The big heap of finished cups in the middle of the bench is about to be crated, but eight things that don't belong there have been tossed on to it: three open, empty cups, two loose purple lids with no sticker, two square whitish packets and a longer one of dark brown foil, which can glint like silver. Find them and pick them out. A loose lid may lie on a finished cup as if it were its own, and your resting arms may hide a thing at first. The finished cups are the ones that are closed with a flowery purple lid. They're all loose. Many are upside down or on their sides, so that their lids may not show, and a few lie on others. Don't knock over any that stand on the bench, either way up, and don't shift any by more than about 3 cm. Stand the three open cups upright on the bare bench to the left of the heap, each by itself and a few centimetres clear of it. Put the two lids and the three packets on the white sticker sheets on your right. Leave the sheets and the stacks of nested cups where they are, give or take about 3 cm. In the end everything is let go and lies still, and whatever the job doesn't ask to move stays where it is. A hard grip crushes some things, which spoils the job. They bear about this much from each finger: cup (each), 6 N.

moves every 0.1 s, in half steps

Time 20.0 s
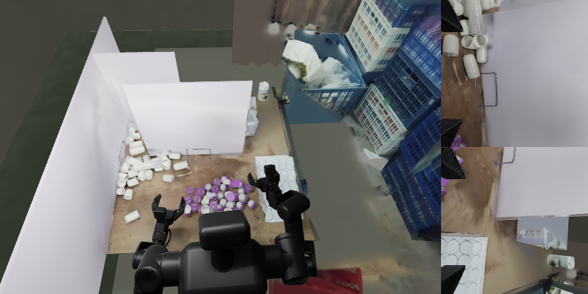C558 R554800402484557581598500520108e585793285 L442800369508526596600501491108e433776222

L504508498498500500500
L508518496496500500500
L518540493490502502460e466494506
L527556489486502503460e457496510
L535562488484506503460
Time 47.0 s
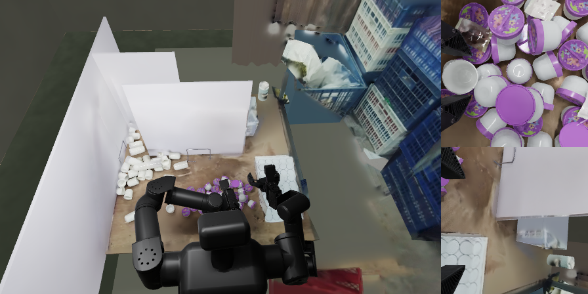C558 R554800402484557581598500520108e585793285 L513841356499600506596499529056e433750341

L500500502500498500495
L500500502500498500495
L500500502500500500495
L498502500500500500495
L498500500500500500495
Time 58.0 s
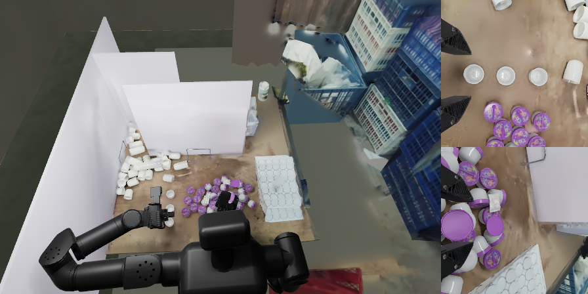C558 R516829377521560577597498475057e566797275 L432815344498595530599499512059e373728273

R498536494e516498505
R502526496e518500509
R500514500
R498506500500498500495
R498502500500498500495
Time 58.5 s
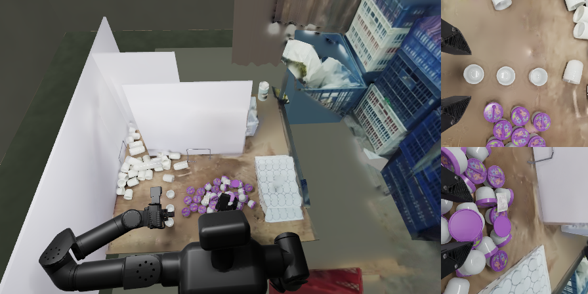C558 R516834377521560577597497476056e568797275 L432815344498595530599499512059e373728273

R500500500500500500495
R498500500500500502495
R500500500500500502495
R500500500500500500495
R500500500500500500495
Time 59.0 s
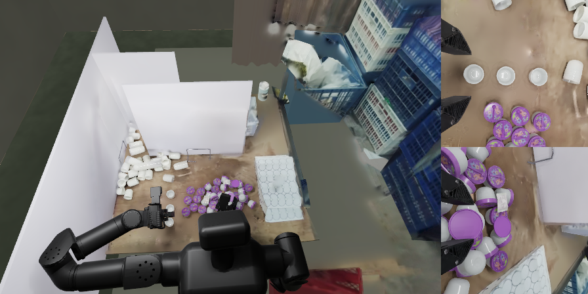C558 R516834377521561577597498476048e568797275 L432815344498595530599499512059e373728273

R500500500500500500495
R500500500500500500495
R500500500500500500495
R500500500500500500495
R500500500500500500495
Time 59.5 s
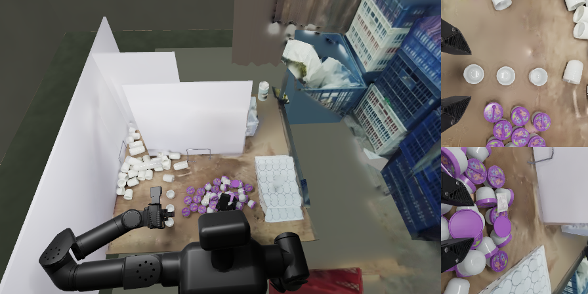C558 R516834377521561577597498476045e568797275 L432815344498595530599499512059e373728273

R500494500500500500508
R500486500
R500464502
R500444502
R500440506
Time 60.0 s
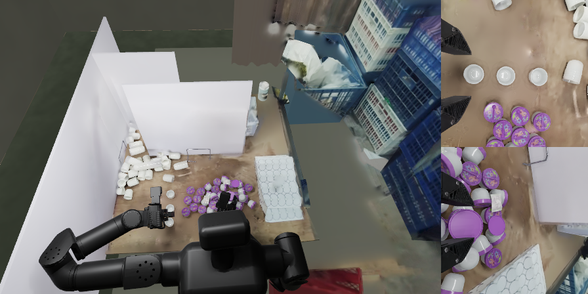C558 R516827376521561577597497476045e568797276 L432815344498595530599499512059e373728273

R500448504
R500470504
R500488504
hold
hold
R510502504
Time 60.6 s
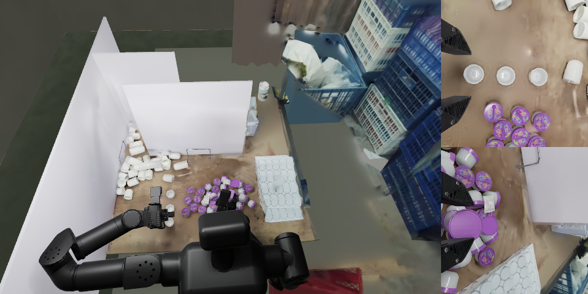C558 R516822377520561577597498476045e568797277 L432815344498595530599499512059e373728273

R518504511
R537508520498498500500
R551512526496496502500
R564512535498496500500
R566516535498496500500
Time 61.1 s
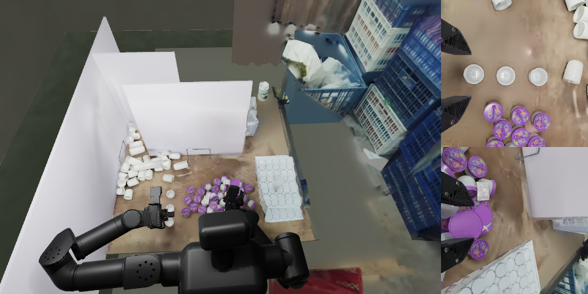C558 R526825383517563576598499480045e575796279 L432815344498595530599499512059e373728273

R567518533496496500500
R567518533
R565516533498496500500
R565522531496496500500
R569522533496498500500
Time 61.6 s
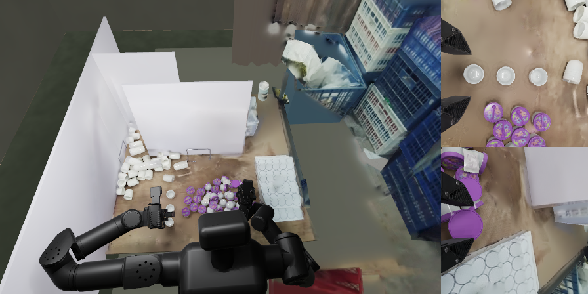C558 R541829391512565575599499484045e587792281 L432815344498595530599499512059e373728273

R567524533496496500500
R569522533496496500500
R569524533496496498500e530486509
R566524535496496498500e526488509
R567524533496498500500
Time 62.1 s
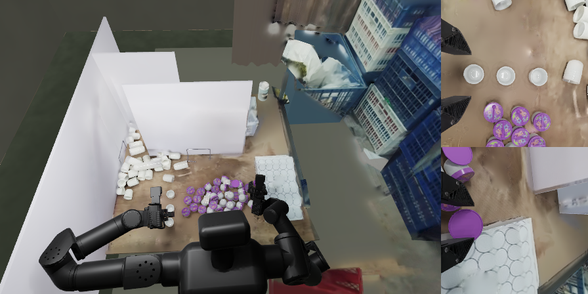C558 R556836399508568573599500489045e595789284 L432815344498595530599499512059e373728273

R567524533496498500500
R565526533496498500500
R563526533496496500500
R557524529
R541516520
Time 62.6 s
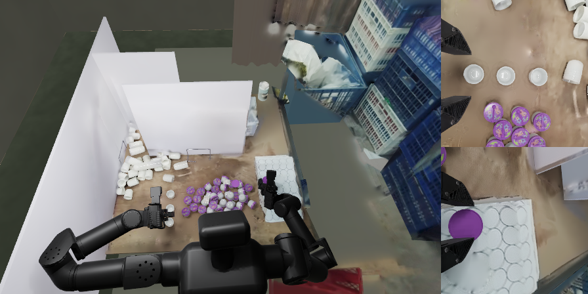C558 R570842406505570571600500492045e602785288 L432815344498595530599499512059e373728273

R527520513498500500500
R520524511
R520524509
R512522505
R508518502
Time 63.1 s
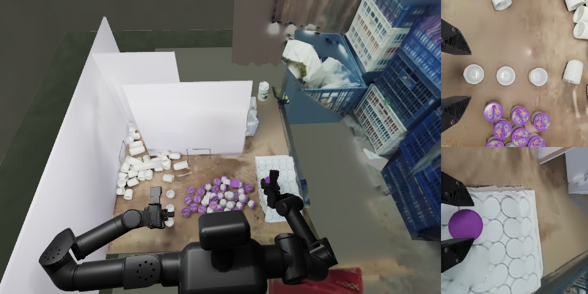C558 R574847409505571570600500492045e602784289 L432815344498595530599499512059e373728273

R504516502
R500516500
R500518500
R500516500
R500510500
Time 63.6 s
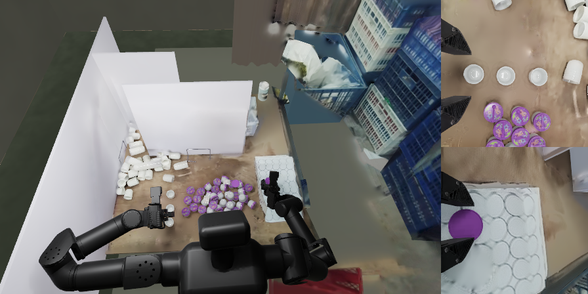C558 R575850409505571570600500492045e602784289 L432815344498595530599499512059e373728273

R498506500
R500504500500498500516
R500504500500498500516
R502502500500500500512
hold
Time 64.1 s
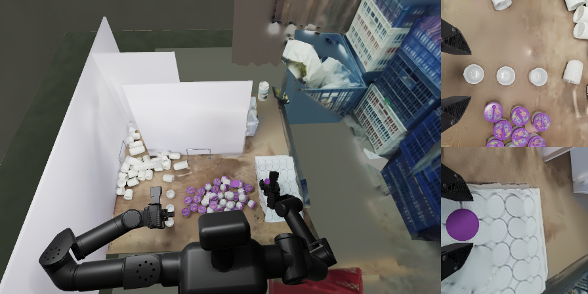C558 R574851409505571571600500493060e602784289 L432815344498595530599499512059e373728273

hold
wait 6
R500488500
R500478500
R494450496498500500500
R486434489
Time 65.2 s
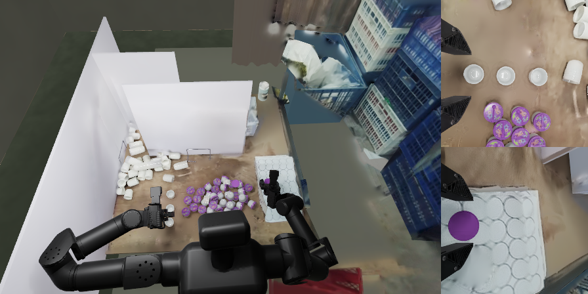C558 R573845407505572569600500493060e602784289 L432815344498595530599499512059e373728273

R467430482494500500480
R451442468486500501480
R441450469488500503485
R447456473490500502494
R445466469488500501500
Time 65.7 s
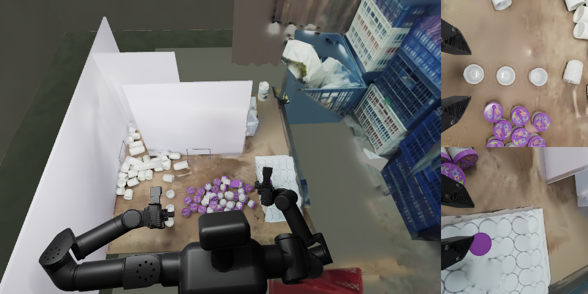C558 R562834398505580559600500492041e597786292 L432815344498595530599499512059e373728273

R443468469488500503500
R441472467486500503500
R443474467486500503500e449518522
R439478467486500503500e459514522
R440482465486500503500
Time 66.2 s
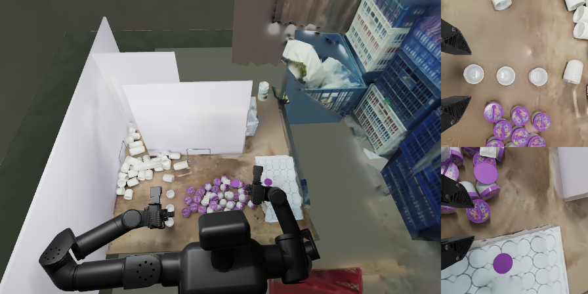C558 R547828388503588547600502490041e589788299 L432815344498595530599499512059e373728273

R440484463486500501500
R450488460486498495500e611386603
R452490460486496495500
R448490463486496497500
R444492463486498499500e500428586
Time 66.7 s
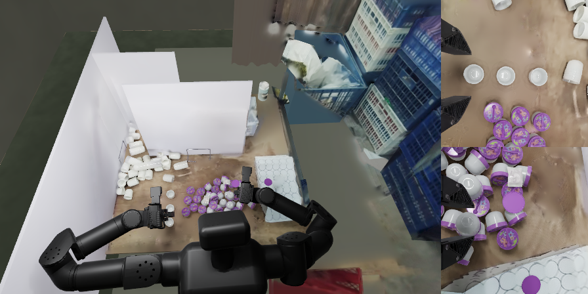C558 R532827377502594533599502489041e605769319 L432815344498595530599499512059e373728273

R444492463486498497500e486436579
R444494463486496497500
R442496463486496499500
R442502463486500501500
R444504463486500501500
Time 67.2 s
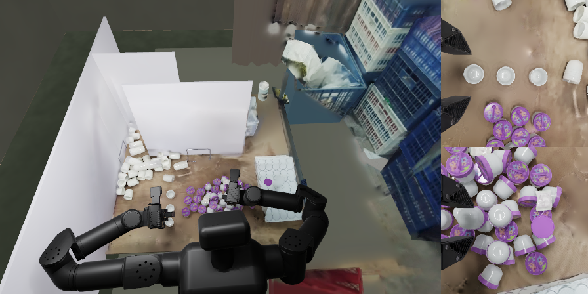C558 R517827367501598519599501488041e598759334 L432815344498595530599499512059e373728273

R444508461486500501500
R444510463486500501500
R467508476490498500500e471484527
R473508481492498500500e475482525
R471510483492500500500
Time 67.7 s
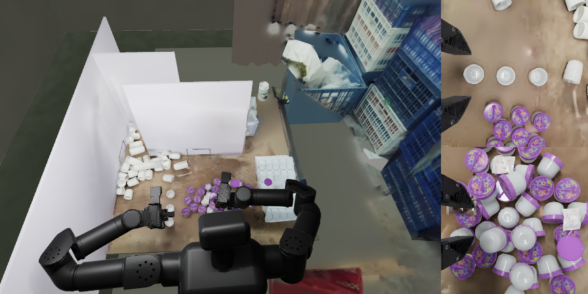C558 R507830359501600508599500488041e589757341 L432815344498595530599499512059e373728273

R465510476492500502500
R479506485
R485510485496500500500e483474521
R485512487494500500500e481466527
R488506495
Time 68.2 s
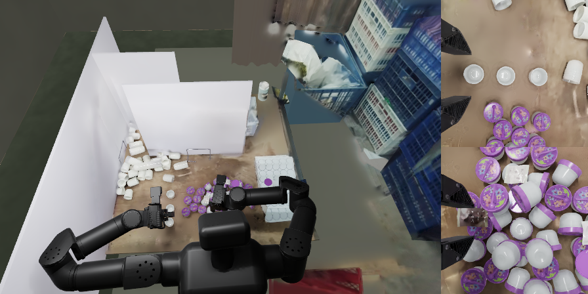C558 R501832355500600503599501488041e584754344 L432815344498595530599499512059e373728273

R490504496498500500500
R488506491e485478515
R488506491496500500500e483470521
R496500500
R496502500
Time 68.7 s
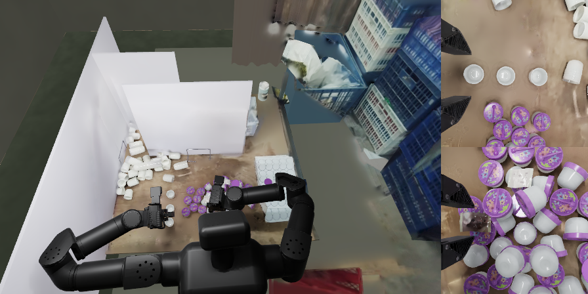C558 R499834354500600501599500488041e581751347 L432815344498595530599499512059e373728273

R492504494498500500500e485478513
R494504494e487476513
R500498504
hold
hold
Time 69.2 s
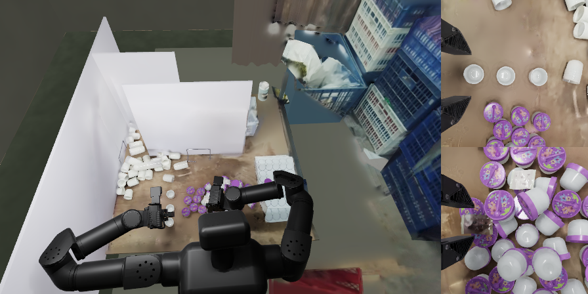C558 R498834353500600500599500488041e579748349 L432815344498595530599499512059e373728273

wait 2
R500512500
R498524500498504502500
R500536498
R500544496e490504502
R500538496e488500503
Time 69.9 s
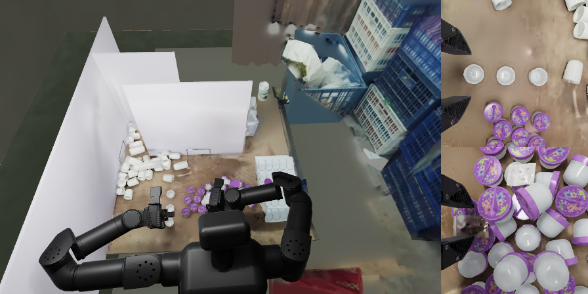C558 R497841353498600499599502485041e578750348 L432815344498595530599499512059e373728273

R502528500
R500518502
R500512498
R500506498500500500495
R500502498500500500495
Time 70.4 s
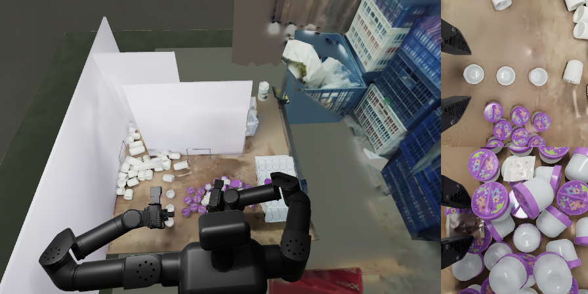C558 R498845353499600499599501485040e577750348 L432815344498595530599499512059e373728273

R500500498500500500495
R500500498500500500495
R500500498500500500495
R500500500500500500495
R500500500500498500495
